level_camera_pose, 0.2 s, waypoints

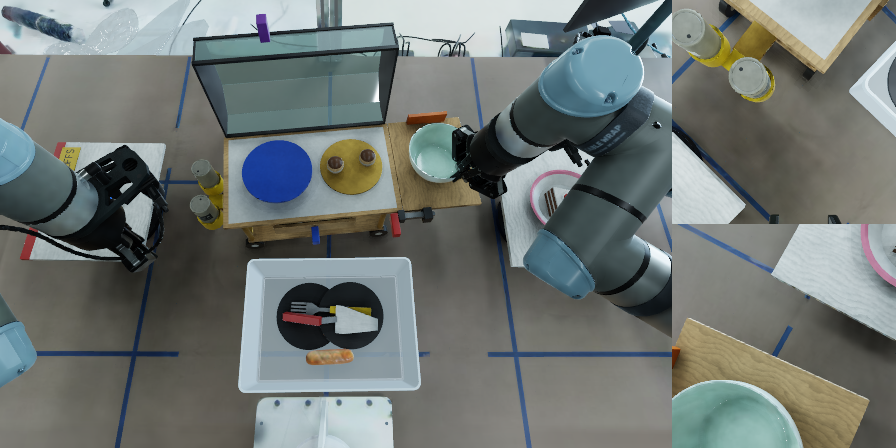R 221 586 313, -11 98 18, 48 21 -85, 3. L -314 569 171, 0 100 0, 70 0 -72, 36. Camera 811, 0 94 35, 100 0 0
R555646328489598518548521415003 L422642293500600500570500428036

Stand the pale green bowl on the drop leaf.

R555650328489598518548521415000
